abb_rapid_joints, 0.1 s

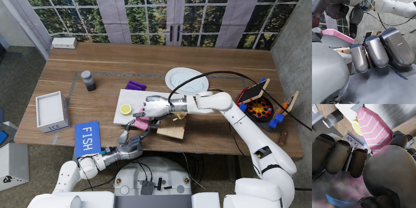R joints -32 -46 -33 -108 -70 56 -2, 412 34 159, 28 37 -89, -24 -87 -44, 70, tips -66 -119 237, -66 -204 237, -25 -143 134, -4 -144 128, 9 -151 122. L joints 81 27 4 -100 -117 57 1, 371 52 149, 55 -45 71, -25 -89 -37, 63, tips -91 122 225, -92 197 225, -40 140 131, -21 144 128, -4 149 121. Camera -2 -2 986, 50 -2 -86, -1 -100 1
T_ROB_R: MoveAbsJ [-32.2,-45.7,-33.2,-108.0,-70.0,55.6,-2.1], vmax, fine, tool0;
T_ROB_R: g_MoveTo 70.1;
T_ROB_R: Set_thumb [-65.9,-118.8,237.3];
T_ROB_R: Set_index [-66.3,-203.9,237.2];
T_ROB_R: Set_middle [-25.5,-143.4,134.4];
T_ROB_R: Set_ring [-3.6,-143.8,127.7];
T_ROB_R: Set_little [9.5,-151.0,121.8];
T_ROB_L: MoveAbsJ [80.6,26.6,3.6,-99.6,-116.8,57.1,0.8], vmax, fine, tool0;
T_ROB_L: g_MoveTo 63.1;
T_ROB_L: Set_thumb [-91.0,122.2,225.3];
T_ROB_L: Set_index [-91.6,197.2,224.7];
T_ROB_L: Set_middle [-40.2,140.1,131.2];
T_ROB_L: Set_ring [-20.7,144.4,128.1];
T_ROB_L: Set_little [-4.4,148.8,121.1];

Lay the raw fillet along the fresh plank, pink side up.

T_ROB_R: MoveAbsJ [-32.5,-45.3,-33.7,-107.5,-71.1,55.2,-2.8], vmax, fine, tool0;
T_ROB_R: g_MoveTo 72.5;
T_ROB_R: Set_index [-66.1,-203.5,237.2];
T_ROB_L: g_MoveTo 61.4;
T_ROB_L: Set_thumb [-91.1,122.0,225.2];
T_ROB_L: Set_index [-91.6,197.3,224.7];
